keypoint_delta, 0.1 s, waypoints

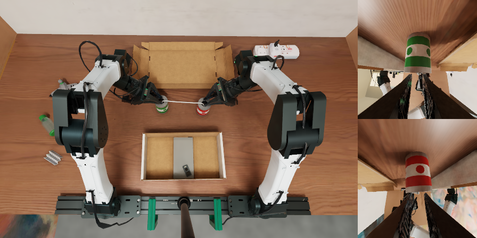R 122 702 315, -72 67 -15, 19 -1 -98, 24. L -69 702 320, 74 66 -13, 15 2 99, 24. Camera 790, 1 95 32, 100 -1 0

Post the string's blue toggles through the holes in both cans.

R532467497501501515507511505 L467470500494507514486517502
